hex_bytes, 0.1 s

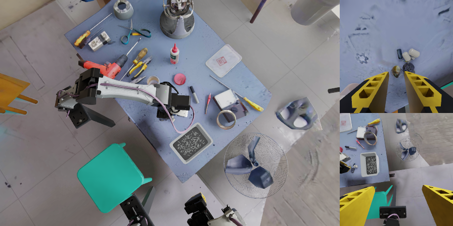R 123 599 -187, 39 88 26, 56 0 -83, 94. L -16 868 182, 3 100 -1, -12 0 -99, 30. Camera 903, 0 98 20, 100 0 0

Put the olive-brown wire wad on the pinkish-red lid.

8008008008008008000007F780083A8017E7802ADE
